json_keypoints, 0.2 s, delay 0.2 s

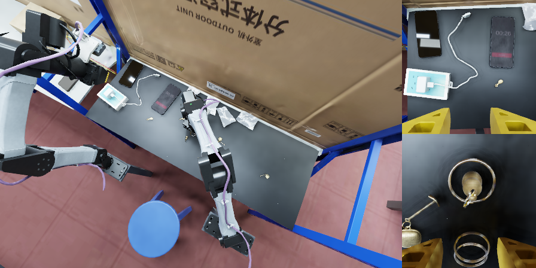R 332 30 17, 0 1 -100, -1 -100 -1, 37. L 275 350 322, 49 -2 -87, -3 -100 0, 25. Camera 108 -114 847, 25 12 -96, 47 -88 1
{"right": {"points": [331.9, 28.9, 136.7, 332.2, 58.8, 17.0, 331.6, 1.9, 16.3]}, "left": {"points": [215.6, 351.6, 426.5, 273.8, 326.9, 322.1, 275.4, 372.3, 322.1]}}

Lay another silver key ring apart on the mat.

{"right": {"points": [331.1, 28.3, 132.0, 330.4, 55.2, 12.1, 330.3, 2.8, 11.8]}, "left": {"points": [215.5, 351.5, 426.5, 273.7, 326.6, 322.1, 275.3, 372.5, 322.1]}}
